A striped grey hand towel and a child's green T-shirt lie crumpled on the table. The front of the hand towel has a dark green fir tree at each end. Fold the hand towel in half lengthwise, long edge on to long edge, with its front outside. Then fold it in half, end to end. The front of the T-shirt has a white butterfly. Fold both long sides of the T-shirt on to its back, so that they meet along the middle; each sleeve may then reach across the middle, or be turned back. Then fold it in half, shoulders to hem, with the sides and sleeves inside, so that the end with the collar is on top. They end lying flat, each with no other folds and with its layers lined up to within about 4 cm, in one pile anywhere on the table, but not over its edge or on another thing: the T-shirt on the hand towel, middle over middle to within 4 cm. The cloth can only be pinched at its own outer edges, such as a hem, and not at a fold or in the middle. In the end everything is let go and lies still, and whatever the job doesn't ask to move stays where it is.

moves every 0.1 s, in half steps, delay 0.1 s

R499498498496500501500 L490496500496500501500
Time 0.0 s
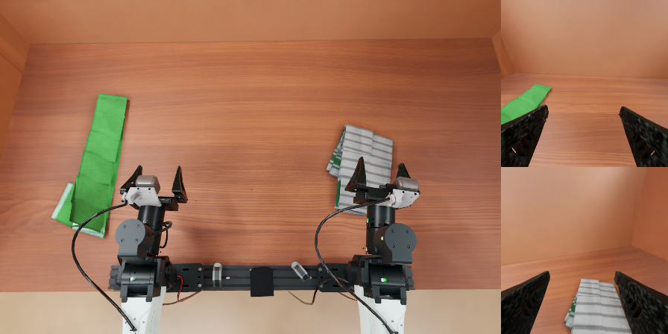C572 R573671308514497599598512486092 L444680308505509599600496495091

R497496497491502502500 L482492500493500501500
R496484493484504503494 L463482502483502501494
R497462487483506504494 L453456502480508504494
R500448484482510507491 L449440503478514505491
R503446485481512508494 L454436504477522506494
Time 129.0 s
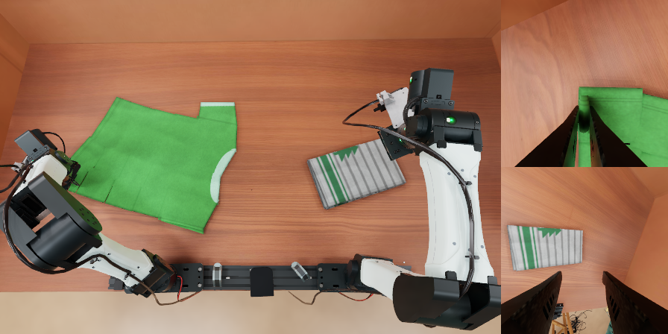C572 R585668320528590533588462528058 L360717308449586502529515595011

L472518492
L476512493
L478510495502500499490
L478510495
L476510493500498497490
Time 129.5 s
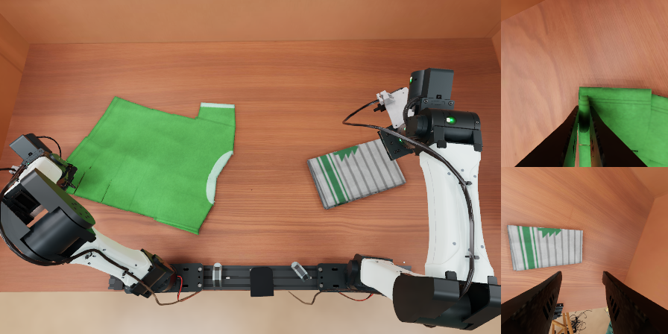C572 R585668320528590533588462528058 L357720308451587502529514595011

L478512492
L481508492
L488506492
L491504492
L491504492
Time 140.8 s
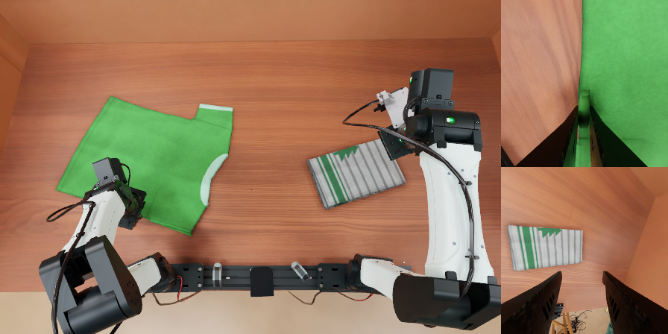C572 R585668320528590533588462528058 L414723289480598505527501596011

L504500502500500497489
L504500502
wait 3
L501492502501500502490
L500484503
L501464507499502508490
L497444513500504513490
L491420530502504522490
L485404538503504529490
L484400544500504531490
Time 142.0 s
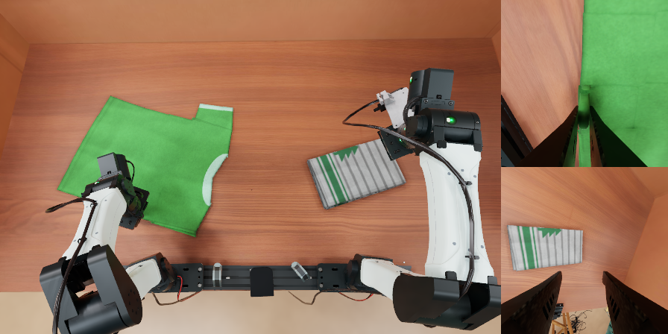C572 R585668320528590533588462528058 L418715289478598498532509594011

L487400547497504534490
L490408554494506534490
L494418559488506533490
L499432565485506533490
L503440573485508533490
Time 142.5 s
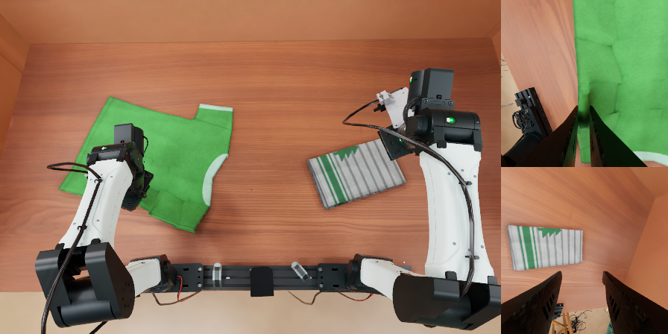C572 R585668320528590533588462528058 L421700297465593487537526589011

L507462577486508530490
L509478580486508527490
L509502578485508525490
L511516574486506524490
L508532563484506521490
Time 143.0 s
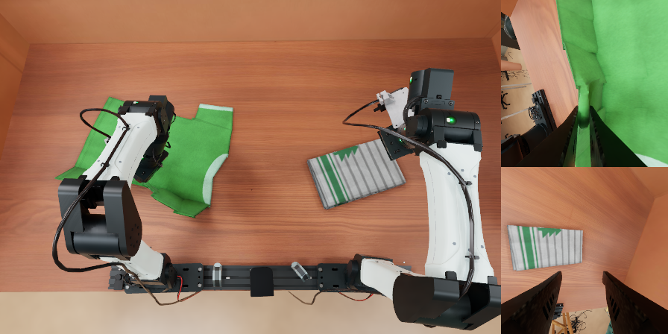C572 R585668320528590533588462528058 L426700310453584473539547579011

L506542557482506522490
L501542548482506520490
L500542541486506517490
L497526531490506513490
L496512527496508511490
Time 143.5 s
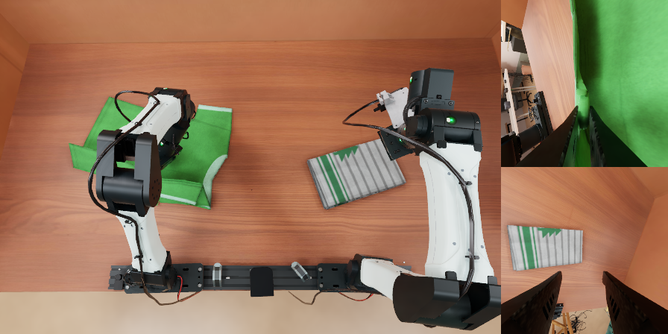C572 R585668320528590533588462528058 L429711316446575461536563569011

L495500522502506509505
L495496519504504507500
L494494518505504506500
L496496517505504506500
L494494515505504506500
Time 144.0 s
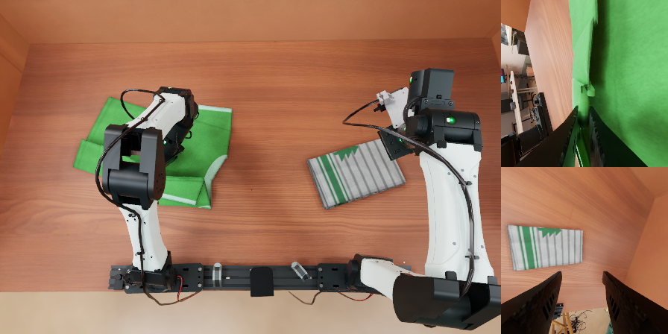C572 R585668320528590533588462528058 L429712317445573460537564568011

L497488518505504503517
L500482518507502502517
L506462516507502496523
L510444512509502492514
L513426515513502487508
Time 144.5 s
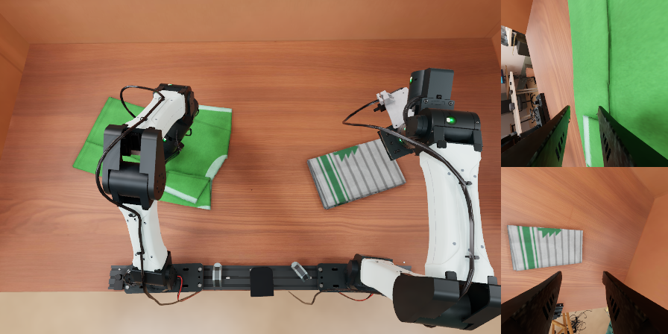C572 R585668320528590533588462528058 L429709319444574461537564568040

L516410516517502483500
L513414515517502483500
L508428509516502484500
L504454505511504488500
L504470502506504492500
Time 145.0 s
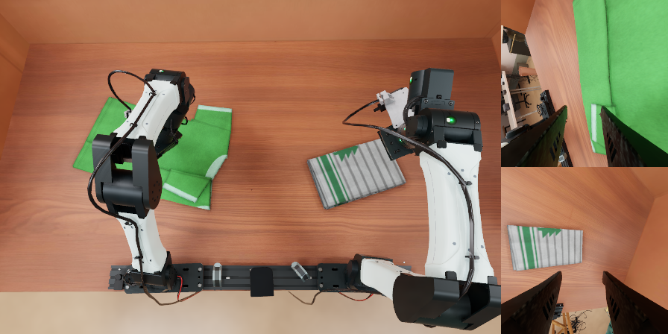C572 R585668320528590533588462528058 L431698321450579466541557572041

L501476502505502493500
L500476503506502495500
L500478503506502495500
L500478503507502496500
L500480503506502498500
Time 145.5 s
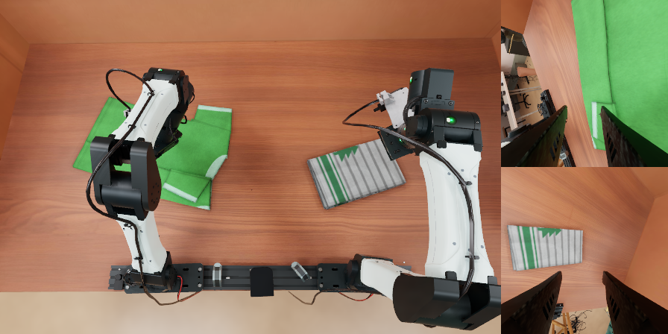C572 R585668320528590533588462528058 L432697321451580467542555572041

L498486501
L498494501
hold
hold
hold
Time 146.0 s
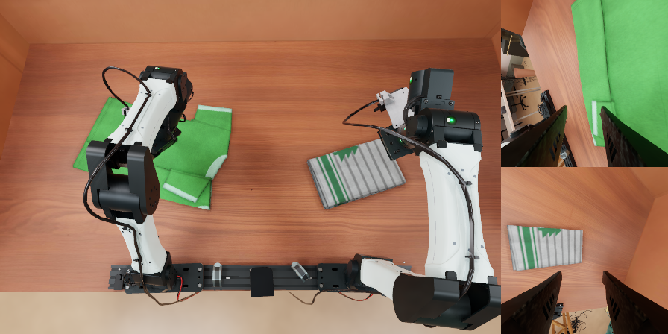C572 R585668320528590533588462528058 L432695321451582469543554572041

L501504507503498497500
L506506516505496493500
L514514535511492485500
L520524553515488480500
L527538568518486475500
L534552573517484470500
L530550553508488475500
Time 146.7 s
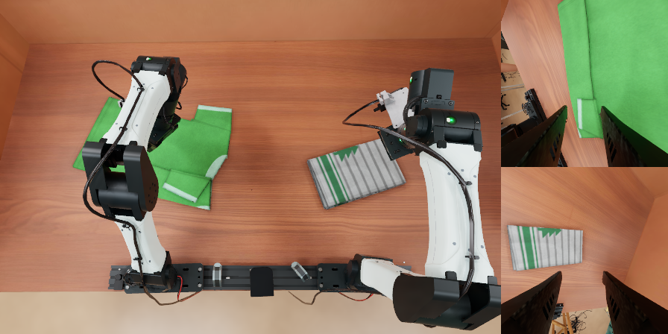C572 R585668320528590533588462528058 L435695332464591479544536582041

L530548553508488475500
L535550565513486471500
L529548554509488477500
L529550551508486475505
L529548551509486477505
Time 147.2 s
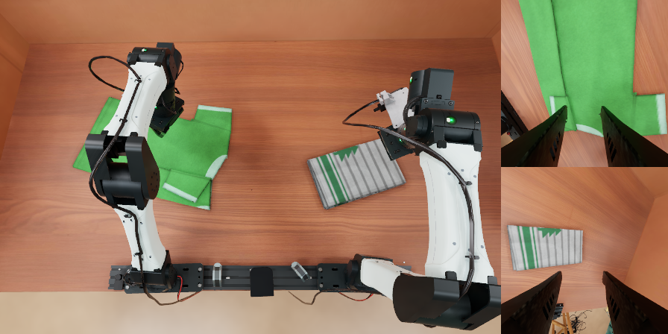C572 R585668320528590533588462528058 L440699343479597488543520588043

L529548554509484477500
L522544533503488482500
L518542529503488485500
L517540527501490486500
L517540530503490487500
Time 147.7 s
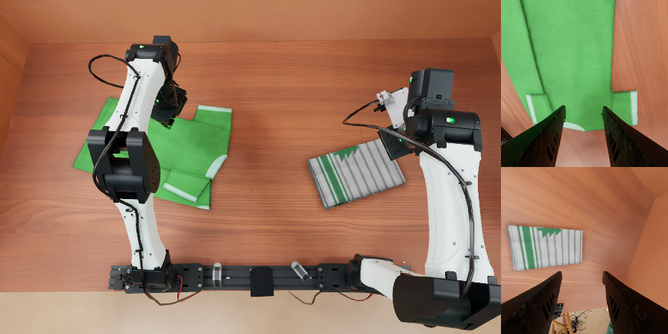C572 R585668320528590533588462528058 L443701351491599495539508592045

L516542526501490489500
L513542523500490490500
L511538517498492491500
L508538516499492493500
L510538518499492493500
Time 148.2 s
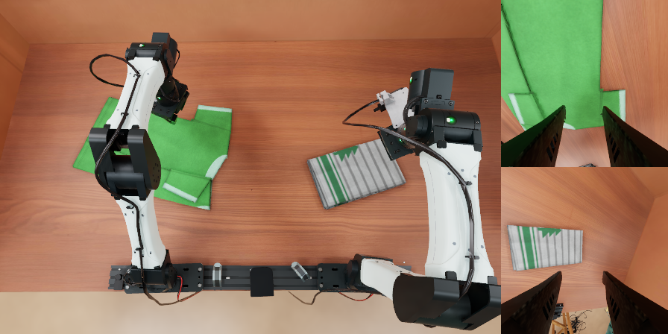C572 R585668320528590533588462528058 L445703355496600499537502593045

L510538518498492491500
L509538514496494493500
L505536509496494495500
L505534506495496497500
L504534505496496498500
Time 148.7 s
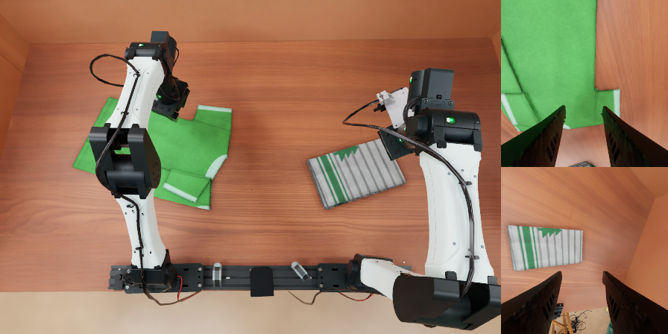C572 R585668320528590533588462528058 L446703357499600501536500593045

L504534505496496498500
L503536503493496498500
L502532496493496498500
L502522499
L500504500
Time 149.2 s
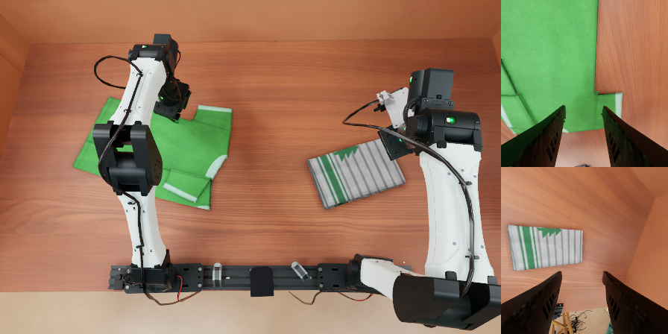C572 R585668320528590533588462528058 L446707358500600499534501594046

L499502496
L499502496
L499502496
L499502496
L499502496
hold
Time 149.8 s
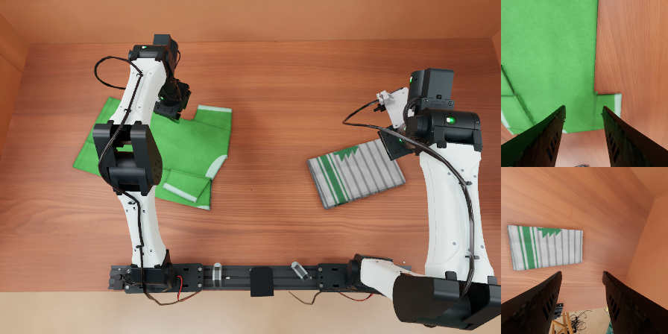C572 R585668320528590533588462528058 L446708358500600499534501594046

hold
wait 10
L494506508
L489514515
L478532523500498500500
L477548529500496500500
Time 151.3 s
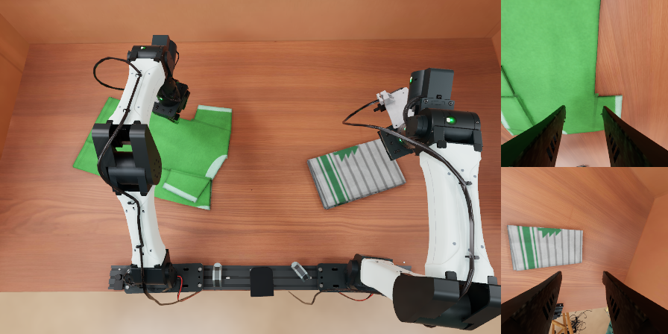C572 R585668320528590533588462528058 L444709358500600499532501595046

L480552529
L486548524
L491538523
L495532522
L494530518
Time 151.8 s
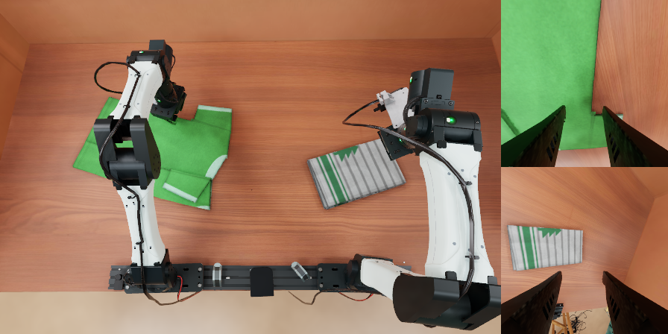C572 R585668320528590533588462528058 L441717362500600499530501595046

L494530515
L496526514499500498500
L497526513
L499526511
L500528513
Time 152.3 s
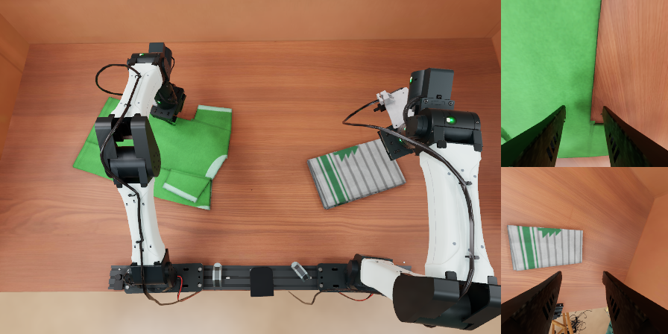C572 R585668320528590533588462528058 L440720363500600499530501595046

L502524509
L500522503
L501522502
L501520502
L501520502
L501520502
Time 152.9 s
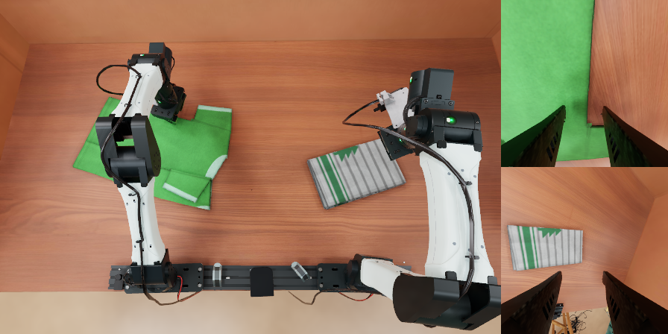C572 R585668320528590533588462528058 L440721363500600500530500595046

L501516502
L501504504
L501498507
L499498506
hold
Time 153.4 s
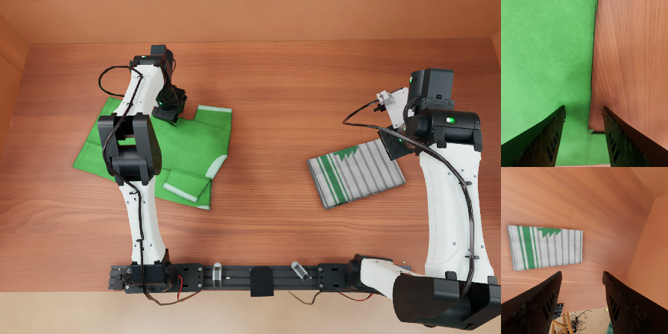C572 R585668320528590533588462528058 L440723363501600499530501595046

hold
hold
L501500502501502502460
L501500502501502502460
L502500499500500500476
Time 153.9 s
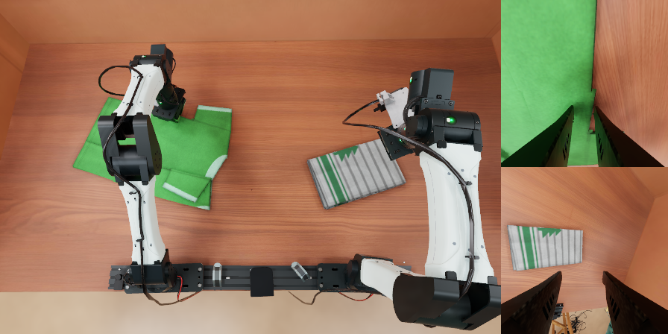C572 R585668320528590533588462528058 L440723364501600500530500595011

L502500496497500500489
L502500496497500500489
L502500499500500500489
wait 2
L502500496
hold
L500492497
L502484496
L499464496504500499490
L497442497509500498490
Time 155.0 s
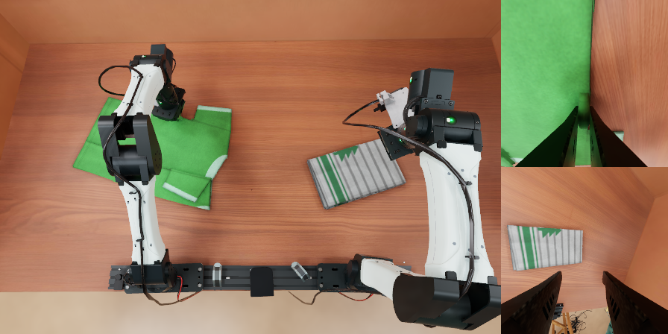C572 R585668320528590533588462528058 L440723363501600498530501595011

L498416494516500497490
L494390489520500496490
L490380482526500494490
L485384476529500494490
L482398463531498493490
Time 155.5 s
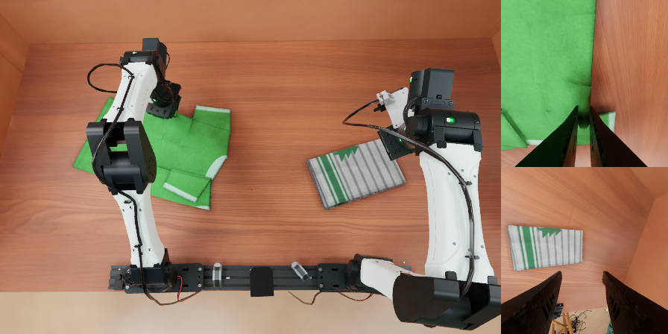C572 R585668320528590533588462528058 L439709360503600508530492595011

L483406454532500492490
L481420443531500490490
L481432436532500489490
L480456428535502489490
L482476424537502488490
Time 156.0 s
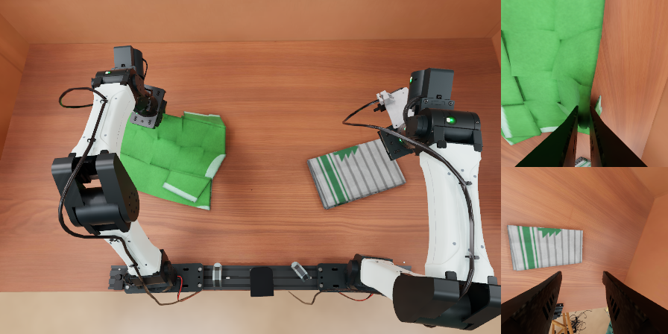C572 R585668320528590533588462528058 L435697350508595530527469591011

L483500423538504487490
L486518426538504487490
L491538432535506486490
L495548440534506485490
L499552452530506486490
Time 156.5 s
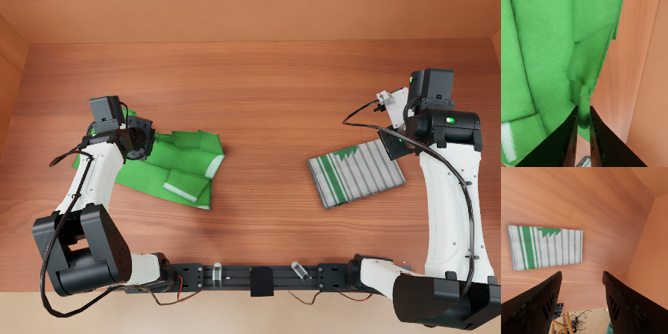C572 R585668320528590533588462528058 L430703337514582555523443579011

L503550456527506488490
L507536468521506491490
L508526472514506491490
L507508486511506494490
L506500492507504496490
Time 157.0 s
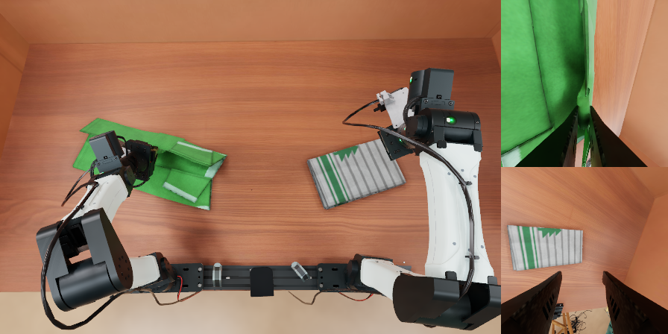C572 R585668320528590533588462528058 L429712332519574564520433571011

L504492492504504499515
L501486489503502500515
L500464484503502500527
L497438484506502501516
L494412492510502502509
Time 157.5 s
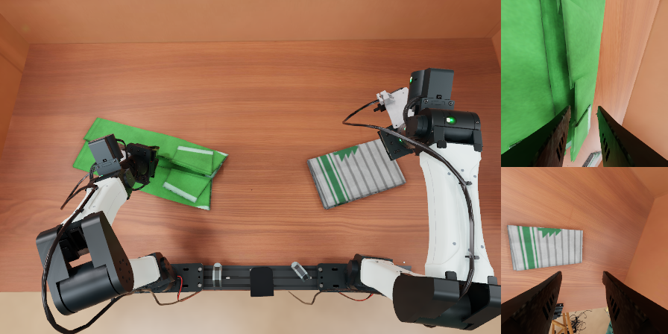C572 R585668320528590533588462528058 L430711328521576561519435574040

L488394505514502504500
L489400515517502504500
L491414515517502504500
L495442512514502504500
L495458509511502504500
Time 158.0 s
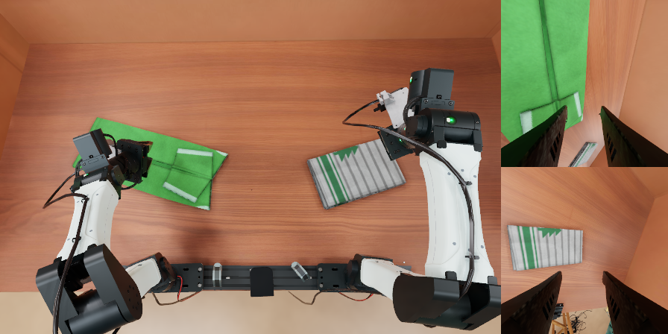C572 R585668320528590533588462528058 L430698327521575563520434573041

L495468509511502504500
L495468509511502504500
L495468509511500504500
L495468509511500504500
L495474509510500502500
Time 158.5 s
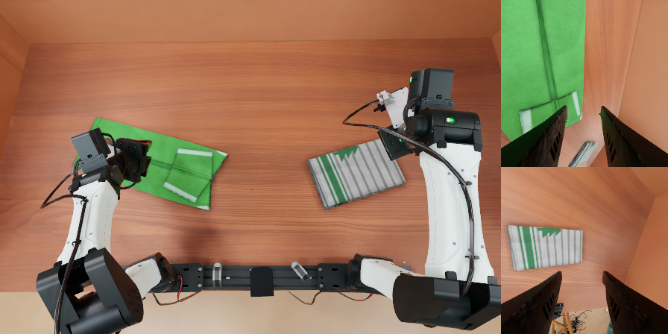C572 R585668320528590533588462528058 L429696328520574564520433571041

L495484507
L498494504
L500496503
hold
hold
hold
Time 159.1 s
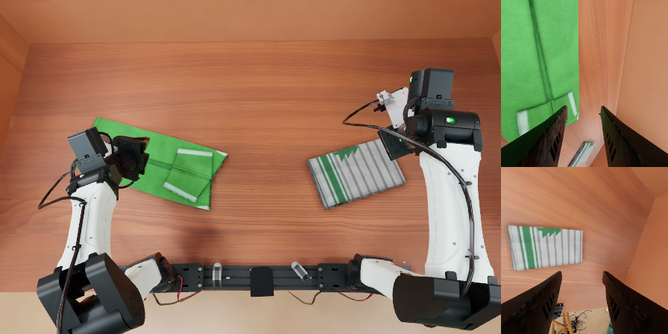C572 R585668320528590533588462528058 L429695328520573566521431570041

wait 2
R487504503500502500500 L494500499500504503500
R474508503500504503500 L488502502498508504500
R450518505499512506500 L477506501496516508500
R431528505499518508500 L472516500492524512500
R444528502497520505500 L479524497492522509500
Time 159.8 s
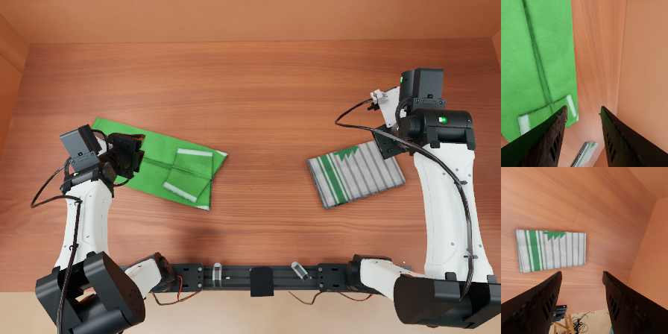C572 R578668322525590535589464527058 L425693329520573565527432568041

R445534499497524505494 L477522498495526512500
R440536500497526505494 L476522496493528514500
R428542500497528505500 L469524500491530515500
R452534501497526503500 L480522498493526511500
R452534501497526503495 L479522499495526512500
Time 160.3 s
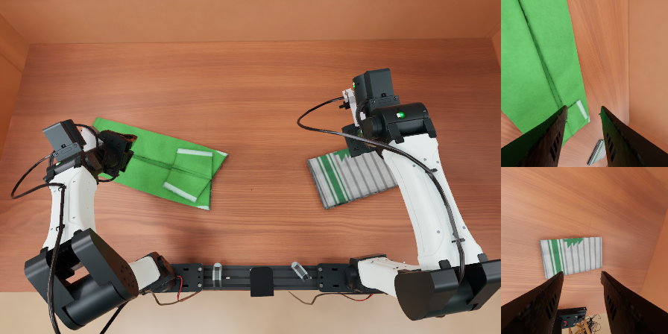C572 R563674323523592531594470519053 L419694330523576560542436564041

R446534500497528503495 L476522496495528512500
R427536503498528504500 L469524497493530514500
R450524505500524503500 L479524497493524511500
R449518508504526505495 L480522498493526511500
R440514513507526505495 L476524496492528512500
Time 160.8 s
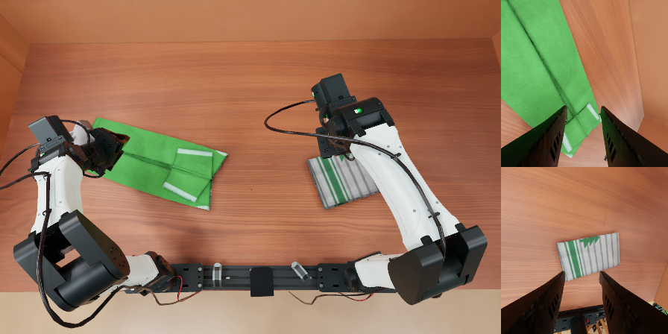C572 R552680322523594525596474508047 L413695330525579556557442558041

R423520514505526506500 L467526498493530514500
R445516512503522503500 L476526496493524511500
R445514512504524505495 L476526496493524511495
R436516514505524506495 L473526496492526512495
R418522513505524506500 L465528495491528515500
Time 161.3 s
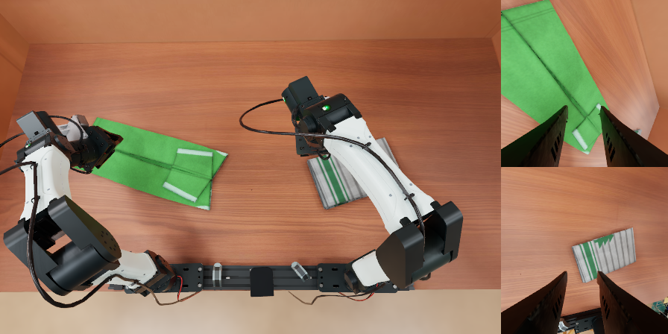C572 R539684324522595523598478497041 L407696331526582551570447549037

R441518510504520505500 L474528493492522512500
R438518510502522506495 L474528493490524513500
R432518512504524507495 L471530493487526513500
R414526511502524509500 L464532494489528515500
R436522504501520507500 L472532492489522512500
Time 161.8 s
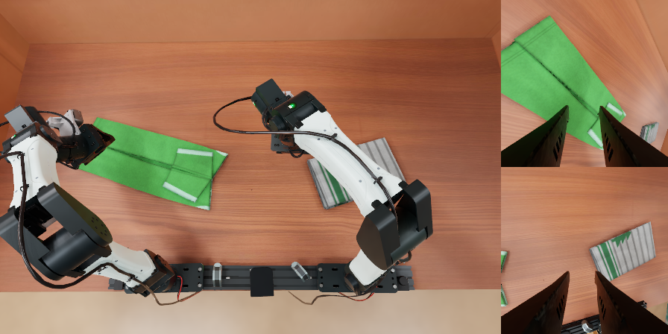C572 R525689326521595522597482486036 L401696332526585545581455538037

R435522506502520509500 L474532490489522512500
R428520507502522509500 L470530491487524513500
R413528507502522509500 L462534492489528515500
R434526502499518506500 L471532490489522512500
R436526504501520507500 L473534489489522512500
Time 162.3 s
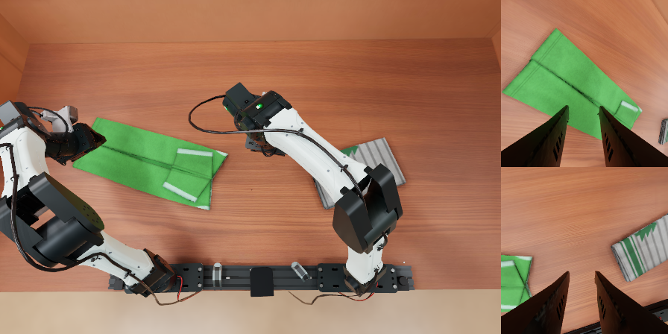C572 R511694327518596520596487476036 L394698333523588541590464526037

R428522507502522509500 L471532490489524512500
R413528507502524509500 L464534491487528513500
R435528499499518506500 L473534489488522510500
R436528501499520506500 L473534489488522510500
R430526506501520507500 L471534490486524511500
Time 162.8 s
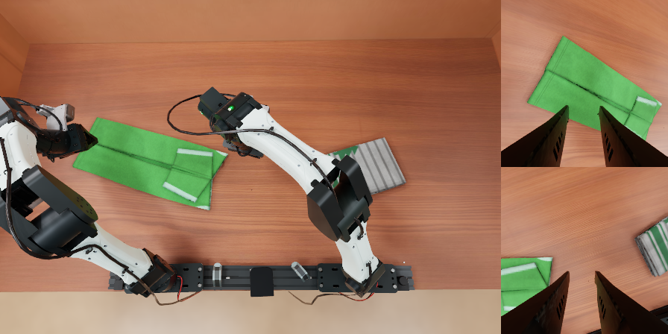C572 R498698328515597518593492465036 L388699333521591536595473514037

R413532507502522509500 L464534491487526513500
R436530498499516506500 L474534488488520510500
R436532498498518504500 L469536487486526511500
R436526501499520506500 L464536488485528513500
R434528505501518507500 L463538489486528511500
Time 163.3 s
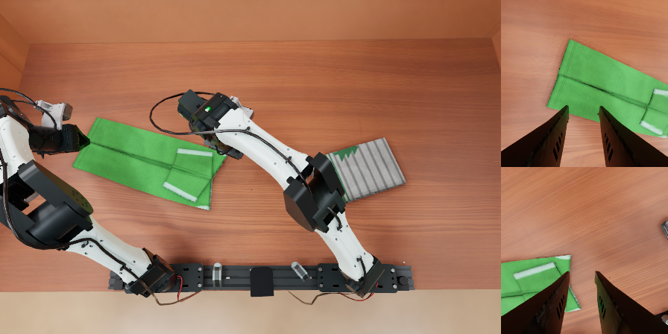C572 R485702331512598518589497455036 L381699334516594532599483500037

R448530496498514504500 L461540488486530514500
R461524496500512503500 L464538488486530514500
R469518497501510502500 L464538488485530513500
R479514497500506500500 L477536485485520507500
R486514496 L480536485487518506500
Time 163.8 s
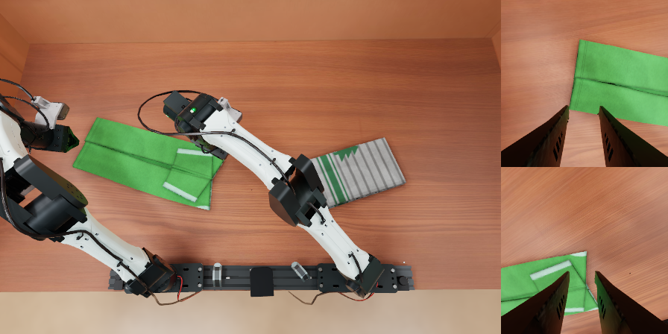C572 R477704331510598517586500449036 L373701335510596527598494483037

R491516495 L484534487488516505500
R493516495 L484534487488516505500
R495516494 L486536486487514503500
R495512494 L489536486486510501500
R497506497 L489536486486510501500
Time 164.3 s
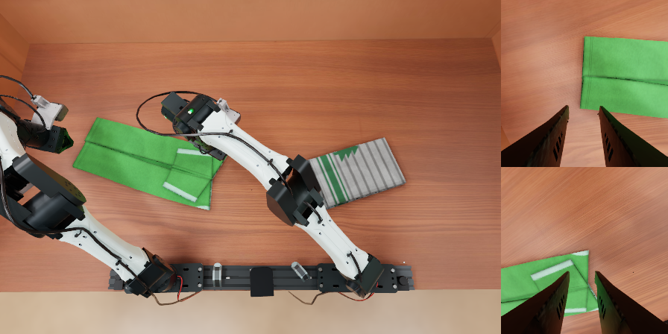C572 R476706330511598516586499449036 L370701335507597525596500474037

L489536486487510500500
L491536486489508499500
L496536485487504497500
L501534486489502496500
L504534486488500495500
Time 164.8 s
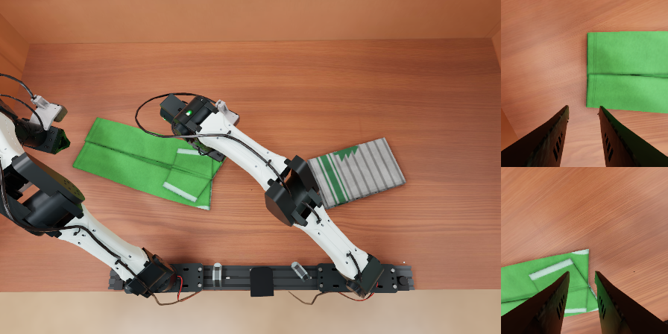C572 R476706330511598516586499449036 L367702335505597524595503469037

L506534485489500493500
L505534488489500493500
L504528489491500495500
L504518492495498497500
L500506497
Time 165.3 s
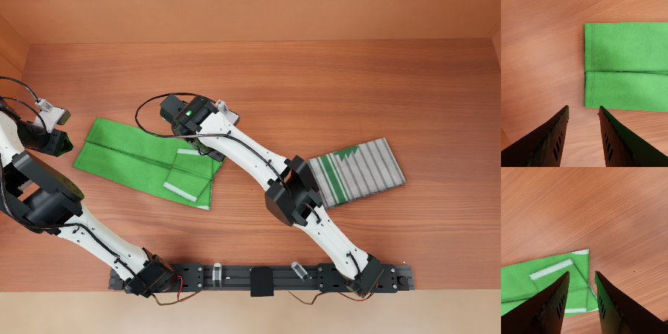C572 R476706330511598516586499449036 L368706334507598519595499469037

hold
L502502496
L502502496
L503502497
L503502497
L503502497
L503502497
L503502497
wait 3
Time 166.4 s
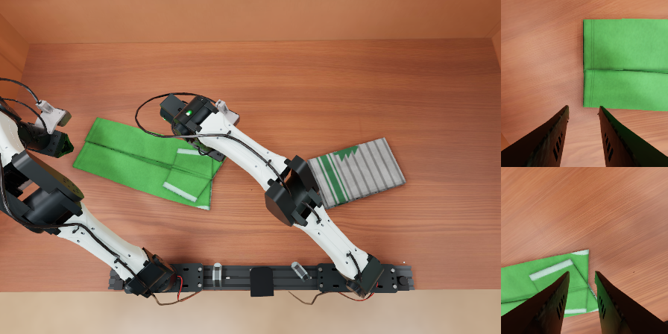C572 R476706330511598516586499449036 L368706333508598519595498469037

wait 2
R502512499 L500508497
R504522499 L501518494
R509544495 L498536491500502500500
R511548494 L496540493
R511532494500502500500 L495538494
R507514496 L497536497
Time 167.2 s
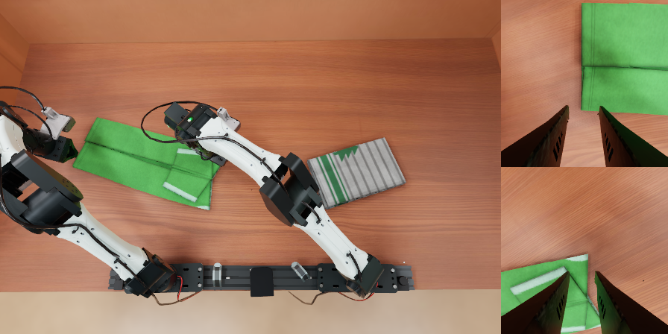C572 R477718329514598514586495449036 L368713331508598518596497471037

R503504500 L499534498
R502502499 L500532497
R503500497 L500530497
R502496499 L499528498
R504494499 L497526500
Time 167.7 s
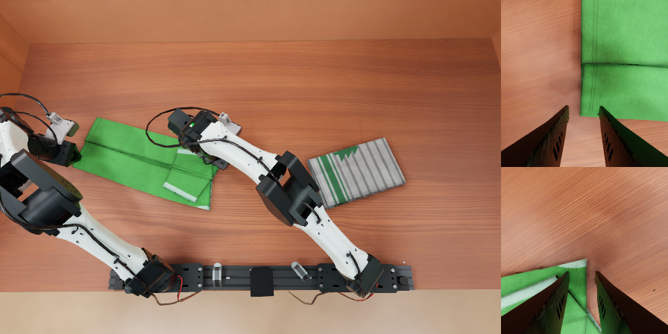C572 R477722329513598515586496449036 L368718331507598519596498471037

R506500498 L500528500
R506506495 L500532500
R508510494 L502532499
R508508491 L502528499
R510508490 L500520500
